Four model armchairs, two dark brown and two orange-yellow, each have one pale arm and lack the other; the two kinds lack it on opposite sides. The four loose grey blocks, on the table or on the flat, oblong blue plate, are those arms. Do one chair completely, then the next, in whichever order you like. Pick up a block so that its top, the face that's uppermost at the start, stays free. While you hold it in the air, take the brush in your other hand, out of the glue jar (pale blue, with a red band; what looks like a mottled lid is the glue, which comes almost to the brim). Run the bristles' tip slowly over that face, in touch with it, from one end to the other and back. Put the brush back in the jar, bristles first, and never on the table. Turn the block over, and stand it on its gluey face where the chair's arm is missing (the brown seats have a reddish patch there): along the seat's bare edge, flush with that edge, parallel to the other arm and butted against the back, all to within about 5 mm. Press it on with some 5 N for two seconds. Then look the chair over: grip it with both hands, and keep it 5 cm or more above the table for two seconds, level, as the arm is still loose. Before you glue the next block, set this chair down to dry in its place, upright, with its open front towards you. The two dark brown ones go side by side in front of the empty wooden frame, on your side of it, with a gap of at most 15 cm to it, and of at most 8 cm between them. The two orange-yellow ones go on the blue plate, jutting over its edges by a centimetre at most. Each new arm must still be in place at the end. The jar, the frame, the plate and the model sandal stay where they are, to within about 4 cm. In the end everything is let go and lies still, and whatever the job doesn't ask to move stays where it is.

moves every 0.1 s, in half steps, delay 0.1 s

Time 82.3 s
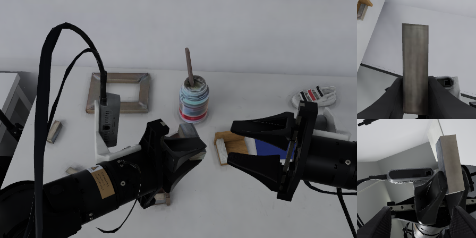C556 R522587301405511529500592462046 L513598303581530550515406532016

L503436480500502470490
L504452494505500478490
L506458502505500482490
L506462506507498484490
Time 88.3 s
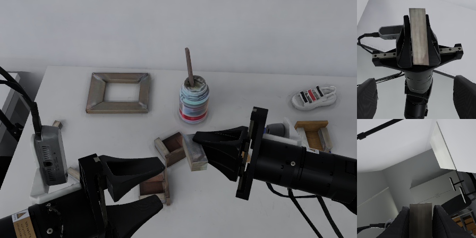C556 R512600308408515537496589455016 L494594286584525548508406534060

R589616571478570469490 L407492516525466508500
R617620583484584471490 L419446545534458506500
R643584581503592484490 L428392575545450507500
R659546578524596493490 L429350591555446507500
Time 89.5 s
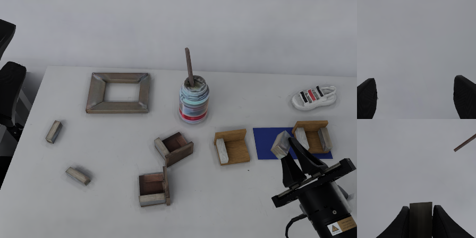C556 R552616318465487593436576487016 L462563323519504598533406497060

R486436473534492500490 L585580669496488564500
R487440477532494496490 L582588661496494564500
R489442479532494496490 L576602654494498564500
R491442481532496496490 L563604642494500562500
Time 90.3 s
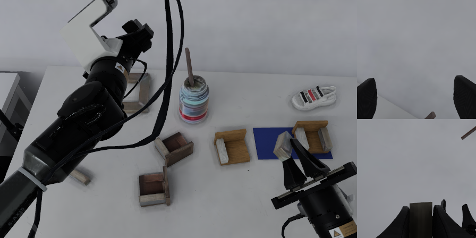C556 R552615317464485592435575487016 L482604368502531595581444516060

R491444481530494496490 L599610552495524552500
R489446481530494494490 L614606531495528550500
R489446481530494494490 L611592513497530546500
R489446481530494494490 L600578504499528542500
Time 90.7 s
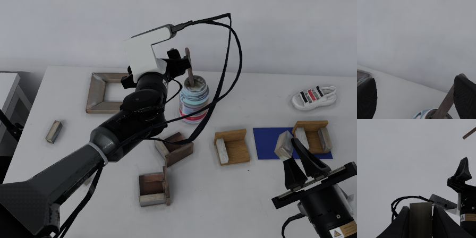C556 R552614317464484592435575488016 L497629377504541591595470509060

R489446481530494494490 L572544498504522532500
R489446481530496496490 L548518497505516524500
R489446481530496496490 L522486499509508513500
R489446481530496494490 L506466500510504507500
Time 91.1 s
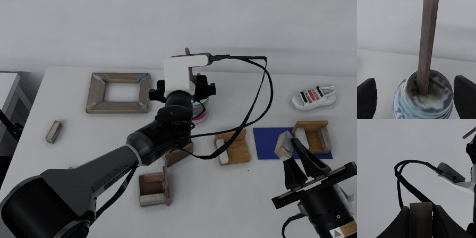C556 R552614317464484592435575488016 L510645377508547588599486498060

R491446483530496494490 L498456500512502503500
R491446483530496494490 L496452500512502503500
R491446483530496494490 L496454498512502503500
R491446483530496494490 L496454498512502503500
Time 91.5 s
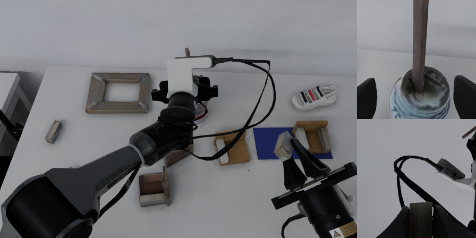C556 R552615317464484592435575487016 L510645377509547588599486497060

R491446483530496494490 L496454498512500503500
R491446483530496494490 L496456498510500503500
R491448483528496494490 L496456498510500501500
R491456485524496497490 L496456498510502501500
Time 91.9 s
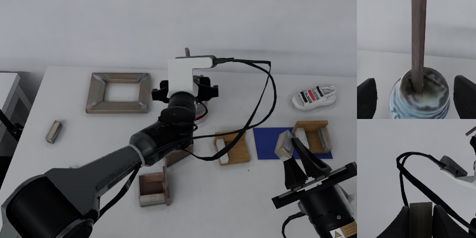C556 R551612316463480591436576491016 L511645377509546588599487497060

R491468489518496497490 L494458498510500501500
R491474491514496497490 L494458498510500501500
R492478493512496497490 L494458498510500501500
R492478493512496499490 L494458498510500501500
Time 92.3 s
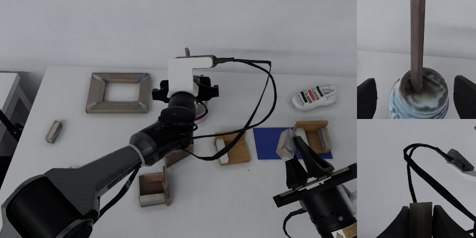C556 R551611316463477590436577493016 L511645377509546588599486497060

R492480493512496499490 L494458498510500503500
R492480493510496499490 L494458498510500503500
R492482493510496499490 L494456498510500503500
R492484493510498497490 L494458498510500501500
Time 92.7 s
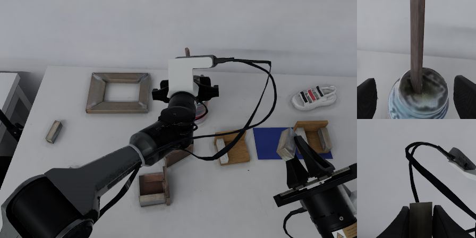C556 R551610316463476590436577494016 L511645377509546588599486497060

R492484493510498497490 L494458498510500501500
R492482493510496497490 L494458498510500501500
R492484495508496500490 L494458498510500501500
R492484493508496500490 L494458498510500503500
R490484493508496500490 L494458498510500503500
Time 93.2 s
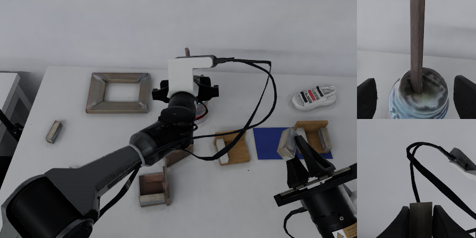C556 R552610316463476590436577494016 L511645377509546588599486497060

R490484493508496500490 L494458498510500501500
R490484493508496498490 L494458498510500501500
R492484493508496498490 L495458508512504503500
R490484493508496498490 L497460518512506503500
R490484493508496500490 L498464534514510503500
R490484495508496498490 L499466546514512503500
R490484495508496498490 L497468548514510503500
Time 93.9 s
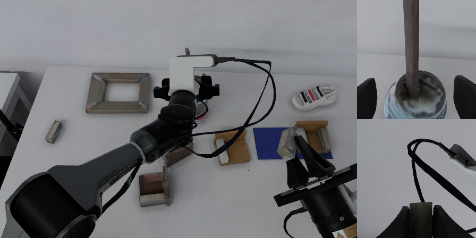C556 R552610316463476590436577494016 L512646381513546588599486492060

R490486495508496500490 L499466544512506503500
R492484495508496500490 L500462532512502503500
R492484493508496500490 L497458522512500501500
R490484495508496498490 L495454512512500499500
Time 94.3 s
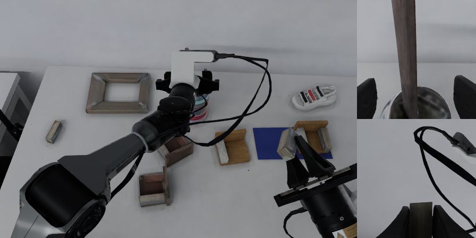C556 R552610316463476590436577494016 L514649386516545588599487488060

R490484495508496498490 L490450507510500499500
R490484493508496498490 L488446505512498499460
R490484493508496498490 L490444503512498499460
R490484493508496498490 L490444501512498499460
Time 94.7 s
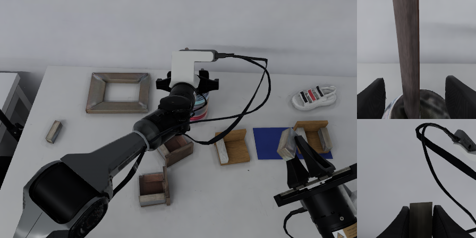C556 R552610316463476590436577494016 L513650388516545588599488489027

R490484493510496497490 L490446501512498499474
R490484493510496497490 L492446500510498499485
R492484495508498500490 L492446500510498499486
R492486495508498500490 L492446500510500499486
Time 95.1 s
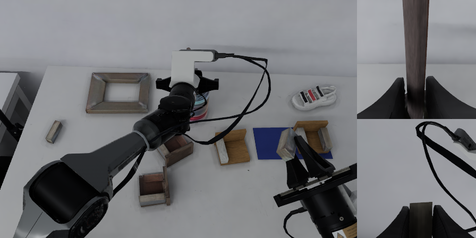C556 R551610315463476590437577494016 L513650388516545588599488489015

R494486494508498500490 L490430499512498499490
R494488496506498500490 L488414499512498499490
R494488496506498500490 L486382497512498497490
R494488496506498500490 L490352495514500495490
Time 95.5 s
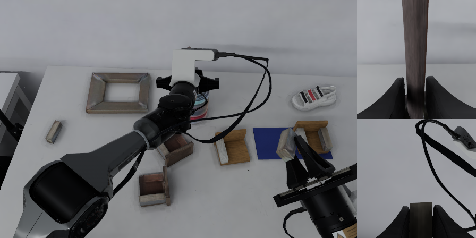C556 R551609315462475589437577495016 L514649388516546588599489488015

R494488496506498500490 L488324493516502493490
R494488496506498500490 L487306489518502493490
R494490496506498500490 L487304487516504495490
R494490496506498500490 L485308485514502495490
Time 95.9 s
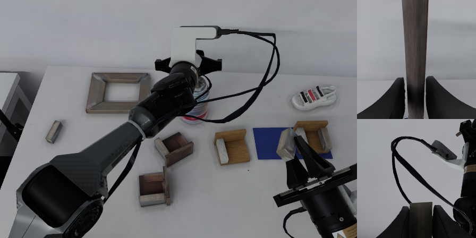C556 R551609315463475589436577495016 L514630389516544588599487489015

R496492498 L492318460507504482490
R494496498 L500326438502506468490
R494496498 L512352403489510447490
R496496500 L521362378480510433490
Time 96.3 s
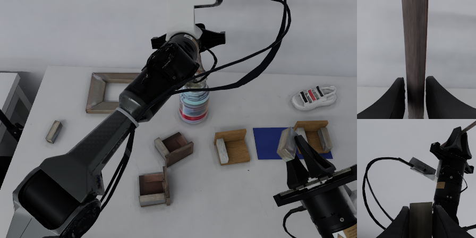C556 R551608315462474589436577496016 L514613384520549585596475492015

R496498500 L529366360475514425490
R496498500 L535370354473516424490
R496498500 L533376354473518428490
R496498500 L531386358474518433490
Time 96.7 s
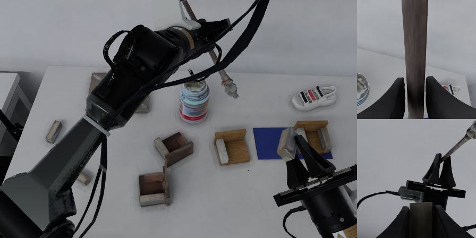C556 R551608315462474589436577496016 L519600363542555572580441498015

L523404384481516449490
R496498500 L517420413488512461490
L509438447498508472490
R496498500 L506448470505504480490
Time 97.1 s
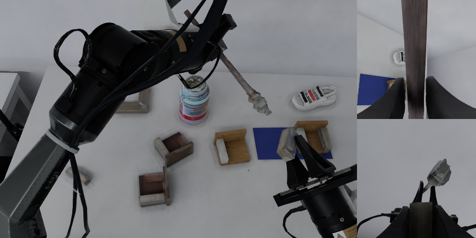C556 R551608315462473589437577496016 L522593349555556562568427504015

L505452482511504485490
L503452486511502485490
L503452488511502485490
L503450488511502485490
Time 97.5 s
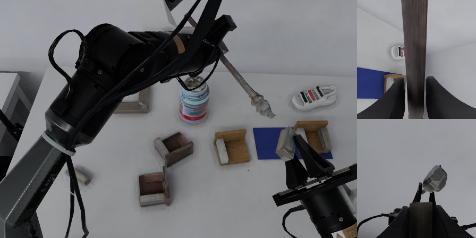C556 R550608315462473588437577496016 L522593348556556561568427505015

L503450488513502485490
L503450488513502487490
L503450488513502487490
L503448488513502485490
L501448488513502485490
L501450488513502485490
L501448488513502485490
L501448490513502485490
L503448490513502485490
L503448490513502485490
L501448490513502485490
L501448490513502485490
L503448490513502485490
L503448490513502485490
L501448490513502485490
L501448490513502485490
L501448490513502485490
L501448490513502485490
L501448490513502487490
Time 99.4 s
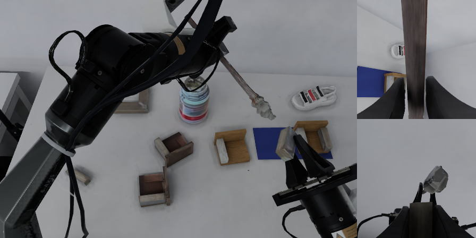C556 R550608315462473588437577496016 L522593347556556561568427505015

L502454492513502487490
L502468496509502491490
L504476498508502494490
L504482500506502496490
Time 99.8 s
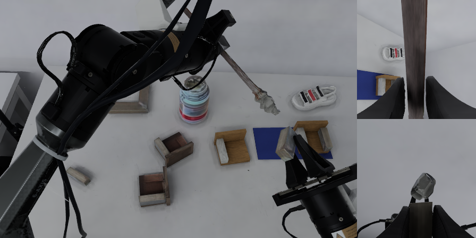C556 R550608315462473588437577496016 L522589346559552562565424503015

L504482500506500496490
L502482500506500496490
L503482492508500496490
L503480486510498495490
L504480472512496495490
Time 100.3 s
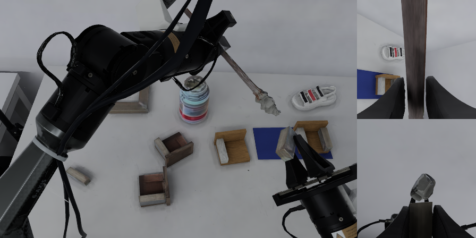C556 R550608315462473588437577496016 L523589345559552562565424502015

L506478464514494495490
L504478466514496495490
L504480474512496497490
L505486480510498497490
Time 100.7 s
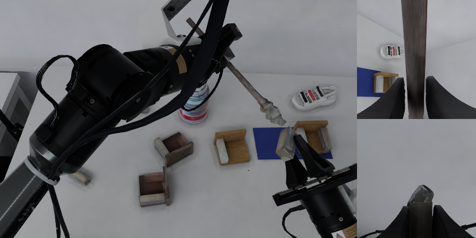C556 R550608315462473588437577496016 L523588340558550565564424501015

L507492482506498498490
L509496481
L513496481504502498490
L511498479
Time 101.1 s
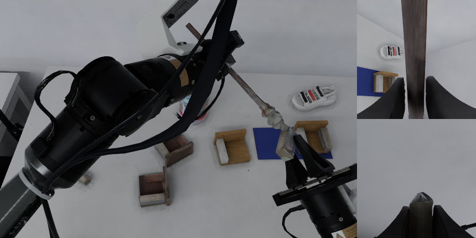C556 R550608315462473588437577496016 L523588337556548567564424501015

L507500480500502500490
L505500476
L504498474
L502500470
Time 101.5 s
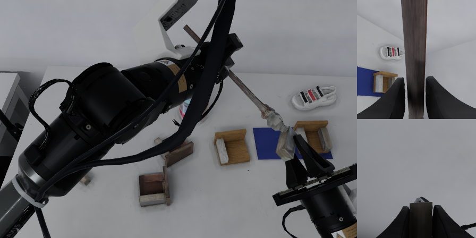C556 R550608315462473588437577496016 L522587334556548567564423501015

L502500470
L502500470
L502502472
L502504474
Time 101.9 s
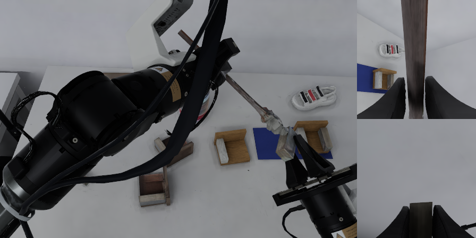C556 R550608315462473588437577496016 L520585330557547567563423501014

L502504474
L502504474498504504490
L501504478500502504495
L503504480500502504495
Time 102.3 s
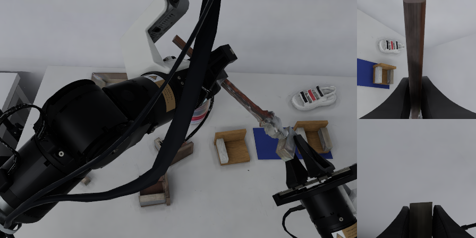C556 R550608315462473588437577496016 L519584326557548567563423501007

L503506482500502504495
L510508493
L518508505502504502494
L521510515
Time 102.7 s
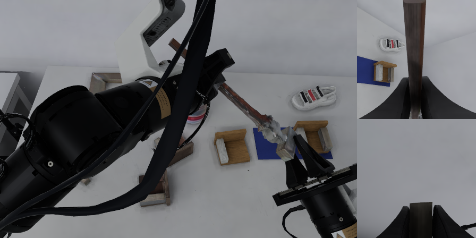C556 R550608315462473588437577496016 L518584325557548567563423501007

L523510521
L526510526
L528512532
L528514534
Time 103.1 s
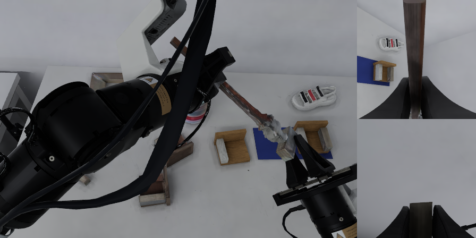C556 R551608315462473588437577496016 L519584326558548566564423500007

L528514534504500500494
L526512534
L526512534
L526512536
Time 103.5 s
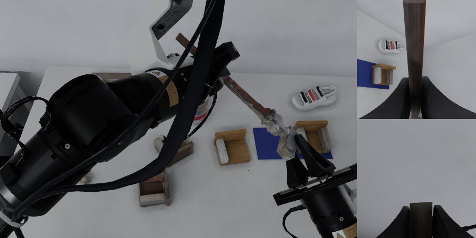C556 R551608315462473589436577496016 L521585329558548566563423501007

L526510534
L524510535
L524508533
L524508533
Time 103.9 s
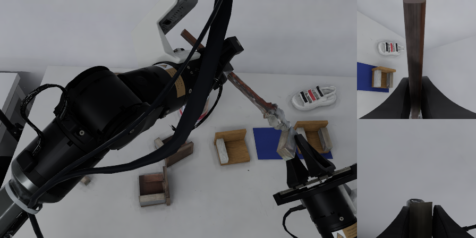C556 R551608315462473589436577496016 L523587333558548566563423501007

L524508533
L522506531506502500494
L522504527506502498494
L506496530
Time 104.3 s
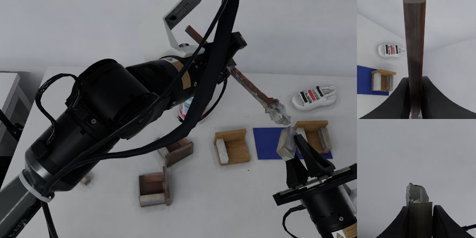C556 R551608315462473588437577496016 L525588336558548566564423501007

L488486533504500502494
L474474534
L468470532
L479480523
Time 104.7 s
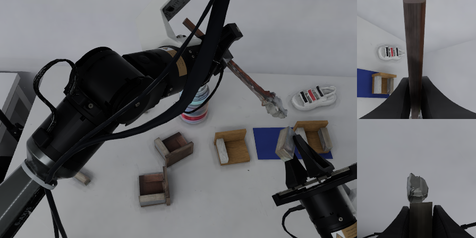C556 R550608315461473588437577496016 L522587340558548566564423501007

L493492516
L501498512
L505498510
L507498510
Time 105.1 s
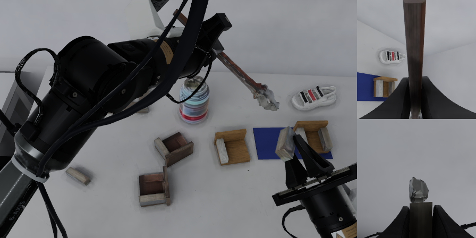C556 R550608315461473588437577496016 L520585341558548566564423500007

L507498510
L507498510
L504496508
L504496508
L504496508
L506496508
L506496508
L506496508
L504496508
L505496510
L505496510
L504496508
L504496508
L504496508
L504496508
L506496508
L506496508
L504496508
L505496510
L505496510
L514506499500504500494
L521514489496508500494
L525520484492512502494
L529524480490514503494
L525518480494510500495
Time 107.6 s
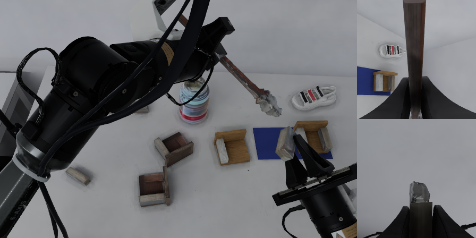C556 R550608315462473588437577496016 L521587339559551562564423501007

L523508481500506498494
L519508481
L517502481502502498494
L511500479
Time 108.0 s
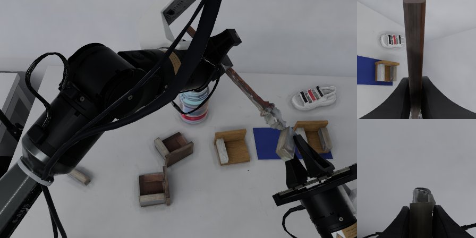C556 R550608315462473588437577496016 L523589337560552560565424501007

L509500477498504500494
L506500474
L506500472
L504500468
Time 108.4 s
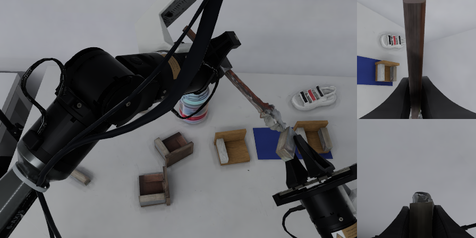C556 R550608315462473588437577496016 L522588335560552560565424501007

L504500468
L504502470
L504502470
L504504472
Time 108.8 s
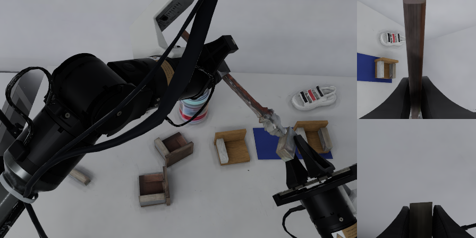C556 R551608315462473588437577496016 L521587331561552560565424500007

L504504472
L504504472
L504506472
L504506472496502502494
